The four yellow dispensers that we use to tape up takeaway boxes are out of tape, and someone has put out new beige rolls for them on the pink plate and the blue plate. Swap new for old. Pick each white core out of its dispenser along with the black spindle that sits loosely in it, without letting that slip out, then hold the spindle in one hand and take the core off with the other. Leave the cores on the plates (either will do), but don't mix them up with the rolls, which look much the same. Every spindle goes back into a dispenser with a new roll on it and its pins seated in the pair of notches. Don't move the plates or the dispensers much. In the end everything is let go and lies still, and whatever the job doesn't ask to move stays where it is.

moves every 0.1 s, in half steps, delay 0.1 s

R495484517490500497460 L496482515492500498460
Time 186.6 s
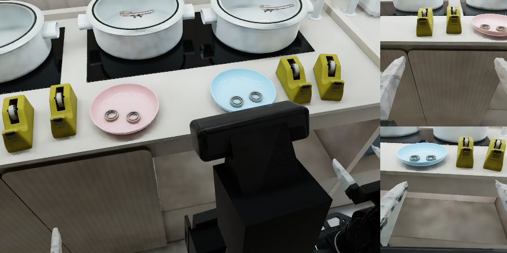C550 R586630342472500596596502528100 L427630298474501597597502526099

R492464537485502496460 L491464531485500496460
R487458554479502494460 L488458549479500494460
R486462563477502493460 L487462559477500493461
R485472568477502493473 L481472565477500493473
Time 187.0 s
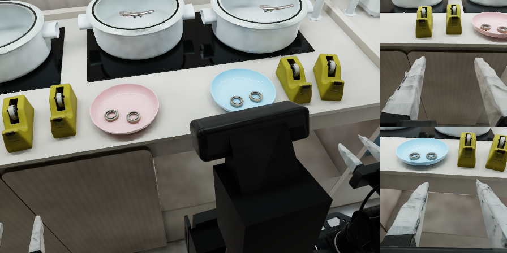C550 R583624350472514595596503528039 L425623306475513596597502525038

R484478572481502495489 L479478567479498494489
R481490574481500495481 L478488571481498495500
R481496574481502495482 L486494573481502495500
R471498567487496496490 L478502571481500495500
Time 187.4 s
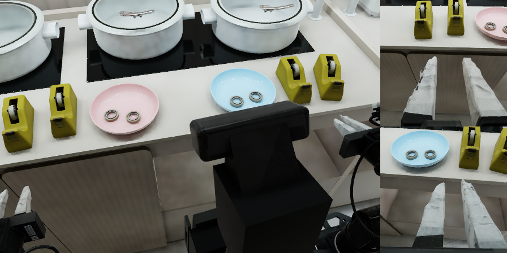C550 R580622363473528592596503527012 L421620318474526593597502526028

R456496560494488498500 L474504570483500495500
R441498546499480502500 L466508567483498495500
R432498533503474505500 L462512566483498495500
R429496523507470506500 L459512565485498494500
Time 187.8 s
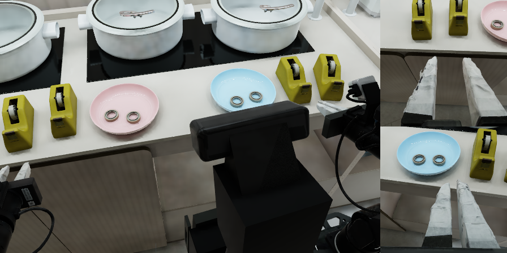C550 R571621372463529588593504537010 L417621330475536590597502526028

R429498522507470506500 L459512563485498494500
R429502522507470506500 L457512563485496496500
R429502522509470505500 L459512563485498496500
R429502522509470505500 L460516561483498495500
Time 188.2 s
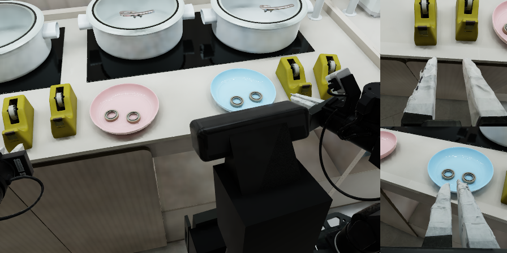C550 R556620375443522579582506557010 L409622342475545586596501527028

R429502522507470506500 L460516561483498495500
R429500522507470506500 L462514562483498495500
R429500523509470507500 L460512561485498494500
R428496525510470507500 L459512563485498496500
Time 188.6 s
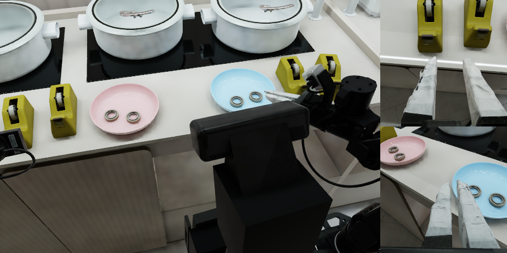C550 R542620378425515565566507575010 L401625353476555580596500529028

R428500525509470505500 L459514563485498496500
R431498524509472505500 L462514562485498496500
R429496523509472507500 L460514561485498496500
R428496525510470507500 L458512561485498496500
